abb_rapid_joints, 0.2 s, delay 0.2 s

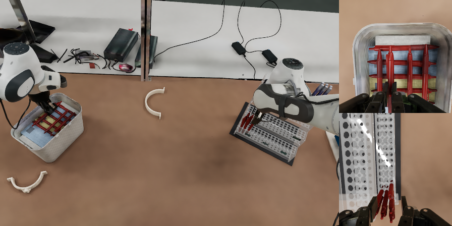R joints -2 19 4 -112 -2 132 126, 616 -497 164, 1 -1 -100, -85 52 -1, 44. L joints 1 21 -17 -108 10 129 14, 621 394 174, 3 1 -100, -55 -84 -2, 9. Camera -10 -6 1097, 57 -9 -82, -3 -100 9
T_ROB_R: MoveAbsJ [-2.0,19.5,4.5,-112.3,-2.4,132.1,125.8], vmax, fine, tool0;
T_ROB_R: g_MoveTo 43.7;
T_ROB_L: MoveAbsJ [1.5,21.3,-16.9,-108.3,10.4,128.8,14.0], vmax, fine, tool0;
T_ROB_L: g_MoveTo 8.6;

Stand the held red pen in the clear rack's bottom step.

T_ROB_R: MoveAbsJ [-1.7,17.5,4.8,-111.0,-1.9,128.3,125.9], vmax, fine, tool0;
T_ROB_R: g_MoveTo 43.6;
T_ROB_L: MoveAbsJ [2.1,17.0,-20.4,-106.0,5.1,121.8,18.3], vmax, fine, tool0;
T_ROB_L: g_MoveTo 0.0;
